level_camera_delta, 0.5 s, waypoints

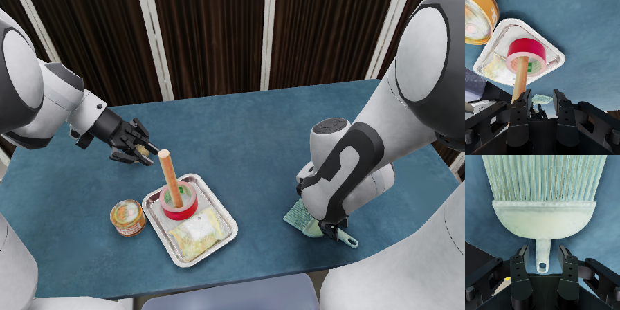R 258 763 388, 23 95 -21, 66 0 75, 44. L -235 628 537, 69 71 -15, 21 0 98, 32. Camera 790, -2 76 65, 100 3 0

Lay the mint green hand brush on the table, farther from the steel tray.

R500438513500500500512 L500500500500500500499
